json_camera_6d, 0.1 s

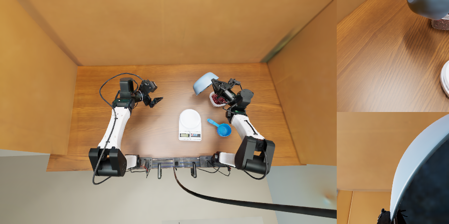R 251 -173 719, -63 -73 27, -1 35 94, 4. L -66 -114 734, 76 -29 59, 51 82 -26, 95. Camera 898, -1 -33 -95
{"right": {"position": [0.251, -0.173, 0.719], "rotation": [0.777, -0.587, 0.226, -0.010, 0.349, 0.937], "gripper": 0.004}, "left": {"position": [-0.066, -0.114, 0.734], "rotation": [0.404, -0.498, -0.768, 0.513, 0.818, -0.261], "gripper": 0.095}}

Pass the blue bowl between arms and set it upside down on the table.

{"right": {"position": [0.221, -0.173, 0.731], "rotation": [0.784, -0.580, 0.221, -0.001, 0.356, 0.935], "gripper": 0.000}, "left": {"position": [-0.066, -0.114, 0.733], "rotation": [0.403, -0.498, -0.768, 0.513, 0.818, -0.261], "gripper": 0.095}}
